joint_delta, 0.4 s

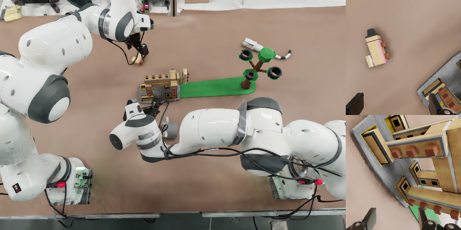R joints 81 53 -3 -73 -45 99 41, 305 87 86, 66 -40 -63, 54 -34 77, 60. L joints -61 26 33 -103 -14 128 16, 558 200 173, -1 1 -100, -61 -79 0, 86. Camera -94 18 1032, 35 1 -94, -1 -100 -1

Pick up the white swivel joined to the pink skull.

R500500500500500500500499 L578645482591420537430500
